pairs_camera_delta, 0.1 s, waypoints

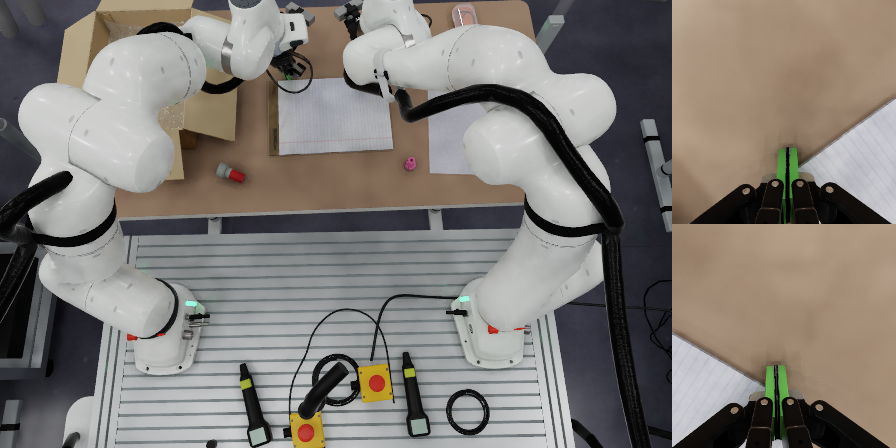R 74 -404 1236, -11 14 98, 80 -57 17, 1. L -124 -392 1234, 12 14 98, 83 52 -18, 0. Camera 1069, 0 -31 -95

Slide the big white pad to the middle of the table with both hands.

R: position x=+0 y=-1 z=-4 rotation rx=-0.1 ry=+0.0 rz=+0.0 grip=+13 | L: position x=+0 y=-1 z=-4 rotation rx=-0.1 ry=+0.0 rz=-0.1
